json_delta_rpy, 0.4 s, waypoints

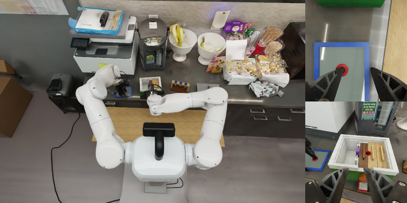R 471 62 127, 77 18 -61, 23 -97 1, 25. L 512 255 18, 0 -21 -98, -99 -12 3, 49. Camera -162 16 1101, 49 2 -87, 3 -100 -1

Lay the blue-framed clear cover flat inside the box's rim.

{"right": {"position": {"x": 0.1, "y": 0.0, "z": 0.1}, "rotation": {"roll": 0.0, "pitch": 0.1, "yaw": 0.0}, "grip": 0.30}, "left": {"position": {"x": 0.1, "y": -2.8, "z": -6.8}, "rotation": {"roll": -0.3, "pitch": -0.2, "yaw": 0.0}}}
